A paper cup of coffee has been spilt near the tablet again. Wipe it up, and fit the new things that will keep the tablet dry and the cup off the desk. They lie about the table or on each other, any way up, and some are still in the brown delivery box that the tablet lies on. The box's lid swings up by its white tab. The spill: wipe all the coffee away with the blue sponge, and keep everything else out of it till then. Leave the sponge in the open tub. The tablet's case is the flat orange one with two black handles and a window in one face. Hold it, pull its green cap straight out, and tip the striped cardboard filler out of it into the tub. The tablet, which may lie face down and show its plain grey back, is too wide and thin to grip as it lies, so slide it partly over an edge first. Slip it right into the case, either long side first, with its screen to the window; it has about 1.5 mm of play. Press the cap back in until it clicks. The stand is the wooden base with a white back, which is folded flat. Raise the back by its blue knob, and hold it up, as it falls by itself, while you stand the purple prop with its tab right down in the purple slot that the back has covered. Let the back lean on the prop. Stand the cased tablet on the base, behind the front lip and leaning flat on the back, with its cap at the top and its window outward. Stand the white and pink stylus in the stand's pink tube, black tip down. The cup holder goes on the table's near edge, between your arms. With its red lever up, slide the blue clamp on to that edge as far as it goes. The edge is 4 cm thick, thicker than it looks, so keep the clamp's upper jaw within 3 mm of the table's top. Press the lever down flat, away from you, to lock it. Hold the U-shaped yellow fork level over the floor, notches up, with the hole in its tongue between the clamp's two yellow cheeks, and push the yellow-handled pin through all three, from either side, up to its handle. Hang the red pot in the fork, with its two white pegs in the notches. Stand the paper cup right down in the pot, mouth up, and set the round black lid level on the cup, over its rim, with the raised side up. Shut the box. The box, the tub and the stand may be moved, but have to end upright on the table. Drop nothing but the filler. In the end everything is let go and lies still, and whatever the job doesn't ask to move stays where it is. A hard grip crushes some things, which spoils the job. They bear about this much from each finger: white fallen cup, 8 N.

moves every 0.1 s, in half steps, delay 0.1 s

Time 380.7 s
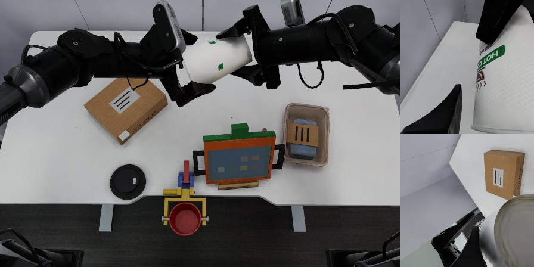C567 R511624341429560536535575444066 L499623337582550529529509405099

L509504508
L503502503497498497500
hold
hold
hold
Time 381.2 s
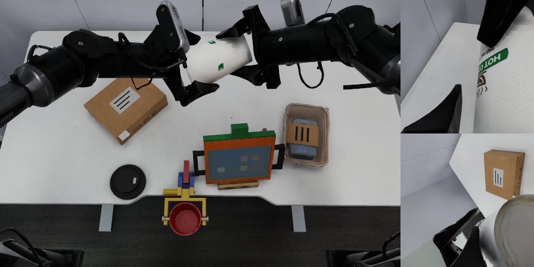C567 R511624341429560536535575444066 L500624337582549530529508405099

hold
hold
hold
L499504501
L499504501
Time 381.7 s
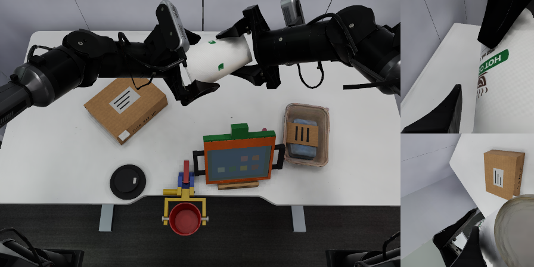C567 R511624341429560536535575444066 L500624337582549530530508405099

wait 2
L500502500499500501495
L500502500499500501495
L500502500500502500495
L499500501501502501495
L500500500501502501495
L500498500500502500495
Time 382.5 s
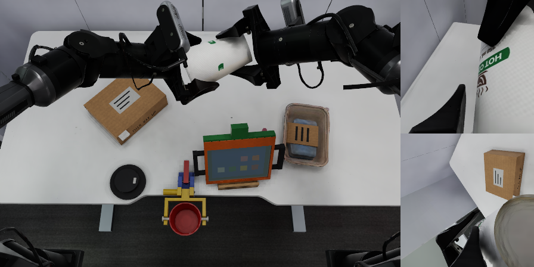C567 R511624341429560536535575444066 L500624337582549529530507405091

L500498500500500500495
L500498500501502501495
L500498500501502501495
L500498500501500501495
L500498500501500501495
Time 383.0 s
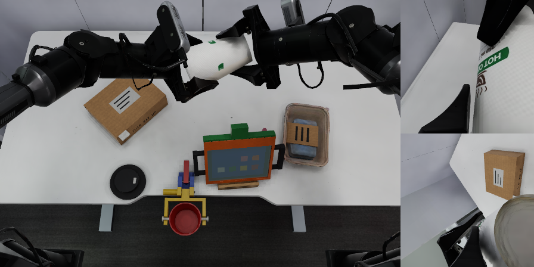C567 R511624341429560536535575444066 L500624337582549529530507405083

L500498500501500501495
L499498501501500501495
L497498503501500501509
L497498503
hold
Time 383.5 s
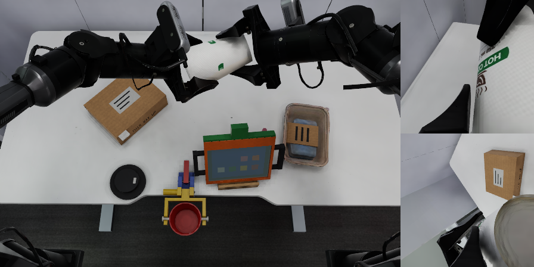C567 R511624341429560536535575444066 L500624337582549529530507405083

hold
R500500500500500500524
R500500500500500500524
R500500500500500500512
L501496501
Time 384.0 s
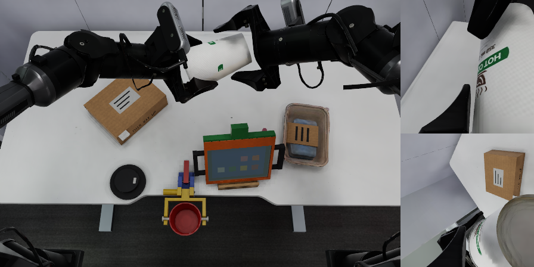C567 R511624341429560536535575444089 L500625337582550529529508405083

L501494501
L501496501
R518488490
R532480482497500500500
R537478475
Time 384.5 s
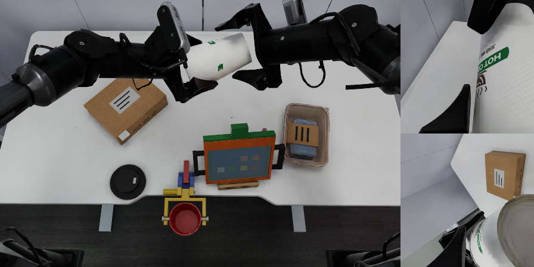C567 R512622342429559538533576444090 L500625337582550529529508405083

R530490473493498498500
R530492470492498497500
R539488468493498495500
R525492477495498497500
R508500488
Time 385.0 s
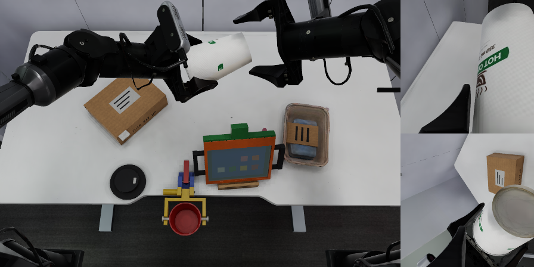C567 R519615338429559539533577445090 L500624337582550529529508405083

R499510493
R499512496
R499510496
R499510496
R499510496
R499512496
R499512496
R499510496
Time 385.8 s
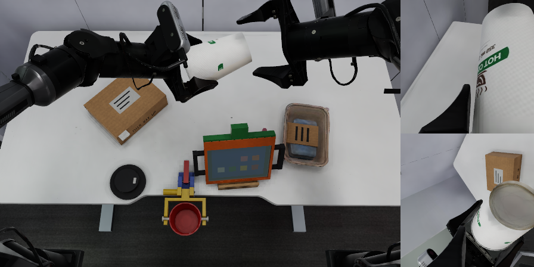C567 R520614337429559538533576444090 L500624337582550529529508405083

R497510497
R497510497
R497510497
R497510497
R497510497
R497508497
R499506499
R499504499
hold
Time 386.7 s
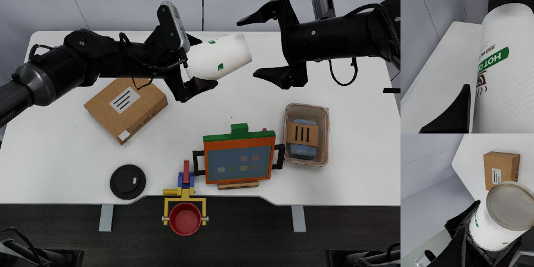C567 R520615337429560537534575443090 L500624337582550529529508405083

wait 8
R527492492
R553482482501498501500
R558480481
R553500463499496496500
R545524451495496491500
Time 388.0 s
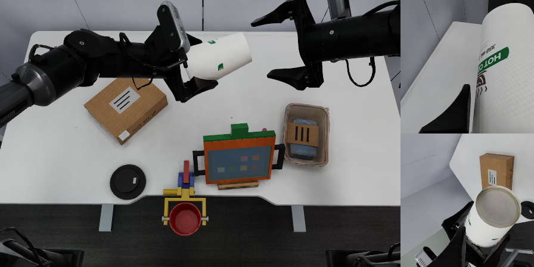C567 R527614335429561536535574443090 L500624337582550529529508405083

R543540446492496491500
R534556445492496488500 L499504487490498498500
R524564446492496488500 L497508476483496496500
R518566449494496487500 L495512467478496496500
R516568448491496487500 L494518460472494496500
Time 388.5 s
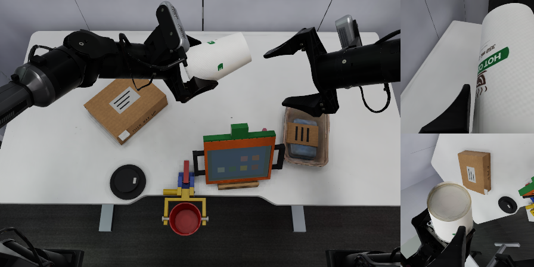C567 R533624325432568529541567438090 L500625336582550529531503405083

R514568450491494487500 L495520456469494495500
R513570448491492487500 L494522454466492495500
R509546462496494490500 L498518464476496497500
R509548462495494491500 L498518464477496499500
R511556461492494491500 L498520462475496499500
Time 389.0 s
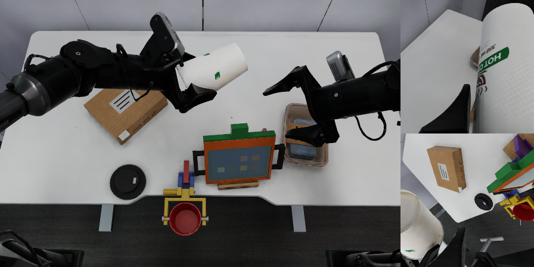C567 R536637315437575520548558435090 L499627331582551526538485409083

R513568451486492491500 L497522457469494498500
R511558461489494491500 L498518462475498499500
R511562458485492489500 L499520460475498499500
R513568451484492488500 L498522459473496500500
R514576444481490488500 L497524455469494498500
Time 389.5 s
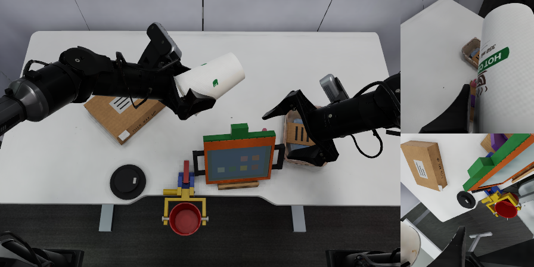C567 R538647307440580510554550432090 L498630327582553522543470415083

R511556458486492491500 L498520462476496500500
R511556458485490492500 L498520462476496500500
R514562453482490492500 L497522460473496500500
R515574441478488490500 L497524455469494501500
R511554455483490493500 L498520462477498502500
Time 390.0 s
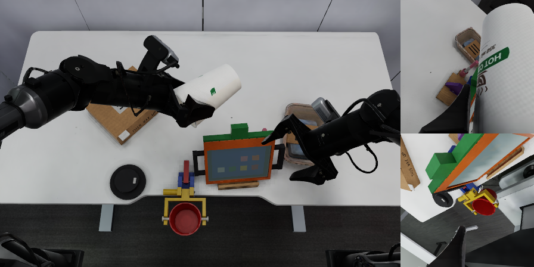C567 R540659298445583497561537430090 L497633322581556519548455425083

R511554455482488492500 L498520462476496500500
R513560451478488490500 L495524459472494501500
R513564445475486490500 L495526456469494501500
R516568440472484490500 L495528453464492502500
R516570437471484491500 L496530450464492502500
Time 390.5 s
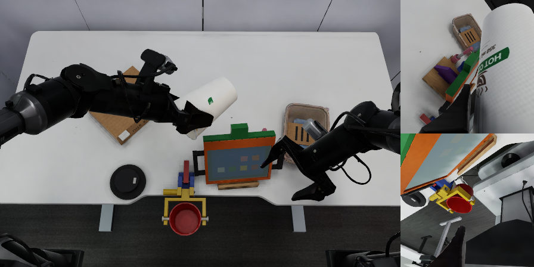C567 R542670289450584480568523430090 L496636317580558514553442438083

R514560444475486493500 L495528453467492502500
R513554451476486494500 L494534449463490504500
R512550460479486495500 L492540446459490505500
R507532472486492496500 L490548441453488507500
R503512489493498498500 L491552439450486510500
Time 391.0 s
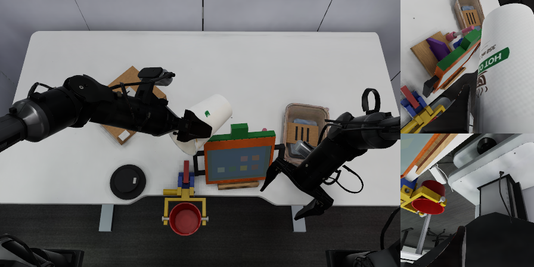C567 R545681280457581461575508434090 L495641311578562508559430459083

L491554439448486511500
L489556437447486513500
R500500494 L489554437448486511500
R500500494 L489552437450486513500
R500500494 L488550438451486514500
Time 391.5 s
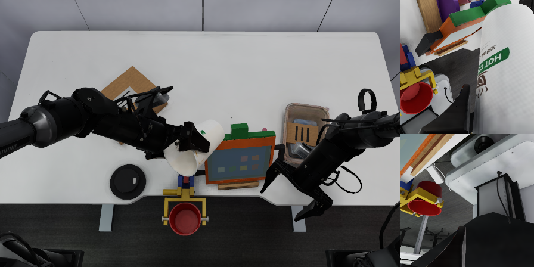C567 R545682280457581460575507434090 L494649303574567498567426493083

R500500494 L489548440450486516500
R500500494 L488550438450486516500
R500500494 L488550438451486517500
R500500494 L486550437452488519500
R500500494 L486548440451488520500
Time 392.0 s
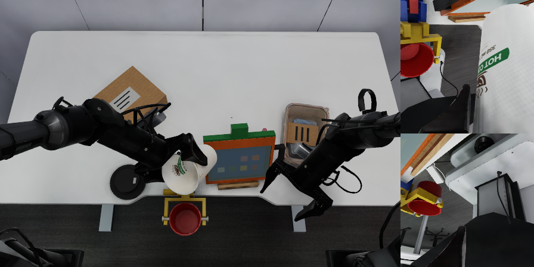C567 R545682280457581460575507434090 L492657296569571487571435525083

R500500494 L485548438451488520500
R500500494 L485548438451488523500
R502500496 L485548438451488523500
R502500496 L485548438452488524500
R502500496 L485546441455488524500
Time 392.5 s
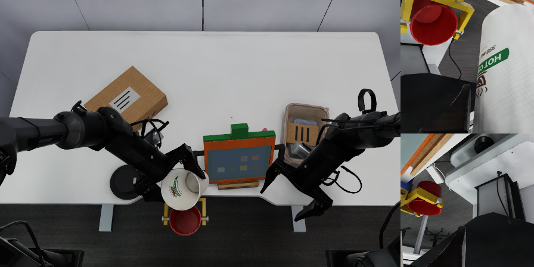C567 R545682280457581460575507434090 L491666289563573473574456552083

L486544445455488524500
L488530454468494518500
L491528460471496515500
L493524466474498516500
L495524467474498516500
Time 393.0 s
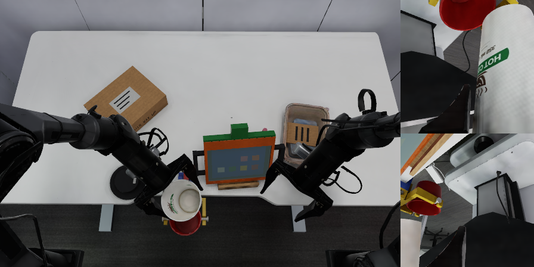C567 R545682280457581459575507434090 L490673284556574463572479567083

L496518471480498510500
L493514471484500509500
L493514471484502509500
L493514471482500510500
L493514471482500510500
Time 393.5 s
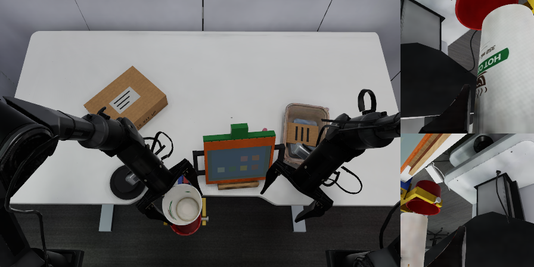C567 R545682280457581459575507434090 L490677282553573457570491571083

L491508475487500506500
L491504481493502504500
L492500483496504501500
L492500483496504501500
L492500483496504501500
L492500483496504501500
L492500483496504501500
L494500484496502501500
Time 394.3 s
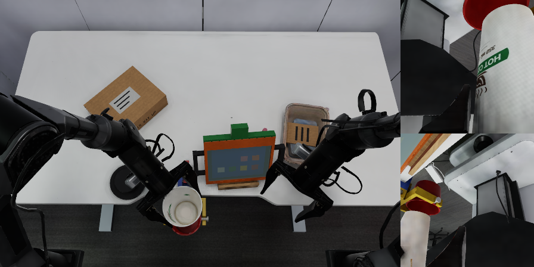C567 R545682279457581459575507434090 L490678281552573456568496573083

L495500488
L498500491
L499498493
L499498493
L499500493
L499500496
L499498496
L500498494
L500498494
L499498496
L499498496
L499498496
L501520499
L501540501
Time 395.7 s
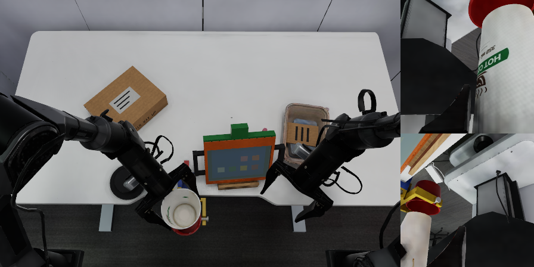C567 R545682279457581459575507434090 L489679280551573455569497573083

L501554504
L502556511
L503554516
L503554516
L504552513
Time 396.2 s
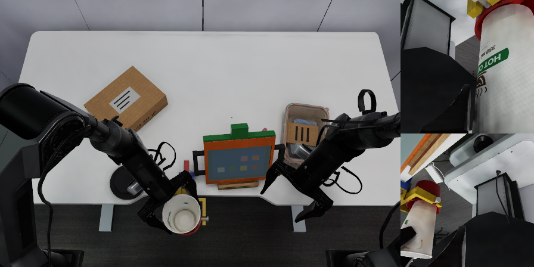C567 R545682279457581459575507434090 L489688278550572452570499571083

L502548511
L501538513
L502532514
L501528513
L502526511
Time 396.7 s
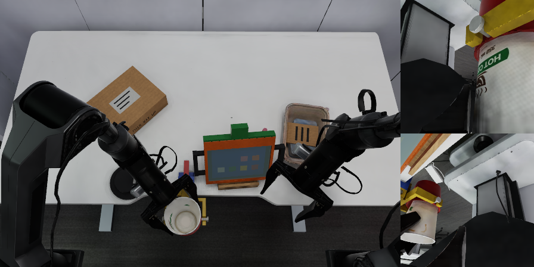C567 R545682279457581459575507434090 L489696278550572452570498571083

L502526511
L502520511
L500510506500498500500
L500500500500500500500
hold
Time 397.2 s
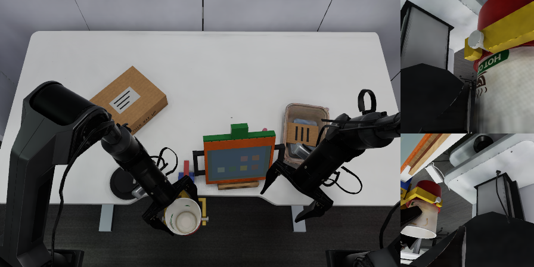C567 R545682279457581459575507434090 L489698279551572452570498571083

hold
hold
L501500504
L500500503500500500517
L500500503500500500517
L500500503500500500509
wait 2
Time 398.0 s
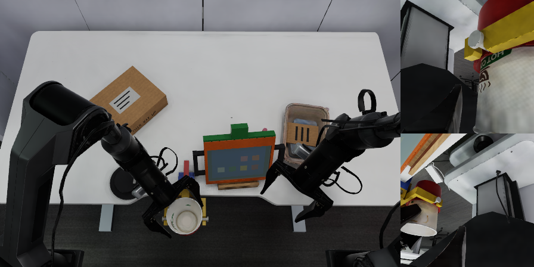C567 R545682279457581459575507434090 L489698279551572452570498571099

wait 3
L483474520
L467446541499498499500
L446448551504496504489
L434462549509494513489
L433480539510494518494
L427496536514492522500
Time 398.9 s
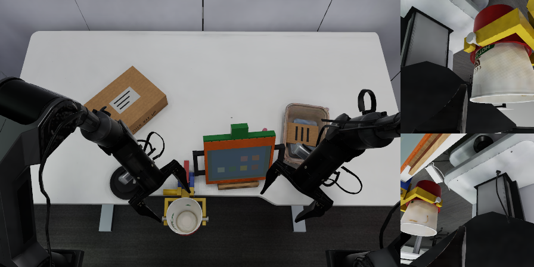C567 R545682279457581459575507434090 L481690287550574456569497573089

L420508537518492527500
L426514534519492524500
L426516537520490525500
L424516538521490527500
L429514537520490525500
